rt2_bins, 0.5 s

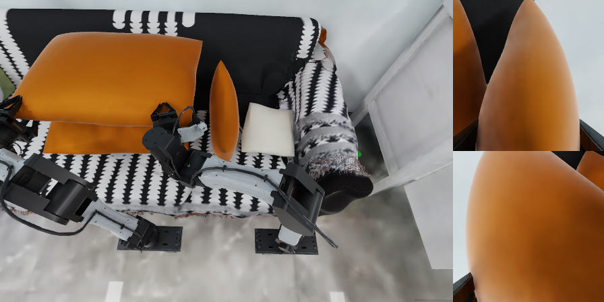R 312 158 287, 96 25 -16, -15 -7 -99, 72. L 320 572 289, 98 -16 -8, 8 0 100, 65. Camera -93 -15 849, 46 -1 -89, 2 -100 2

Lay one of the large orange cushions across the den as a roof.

0 128 128 128 128 128 128 174 129 128 129 128 127 128 191
